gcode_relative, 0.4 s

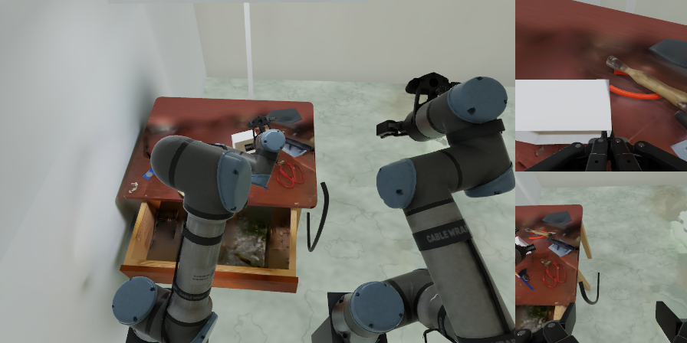R 374 -368 439, 50 0 -87, -2 -100 -2, 88. L 657 16 43, 58 21 -79, 33 -94 -1, 3. Camera -171 -31 1068, 56 3 -83, 3 -100 -2

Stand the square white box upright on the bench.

T2 G91 G1 X13.6 Y31.5 Z49.2 A-7.7 B5.6 C5.0 S0.1
